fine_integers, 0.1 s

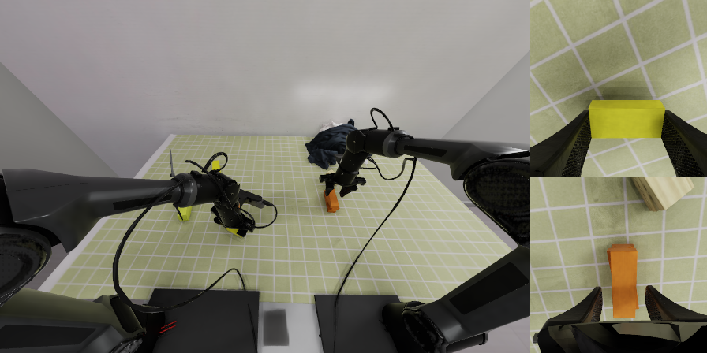R 347 -237 63, -1 0 -100, -10 -99 0, 47. L 227 118 29, 1 -1 -100, -45 -89 0, 58. Camera 16 28 504, 68 -1 -73, -1 -100 1
34698,-23713,6300,-31369,1601,86,4670,22696,11834,2894,30510,-7258,111,5810

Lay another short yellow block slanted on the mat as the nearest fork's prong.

34595,-23812,5249,-31342,1666,-61,4616,22616,11833,2023,30549,-7283,-78,1758
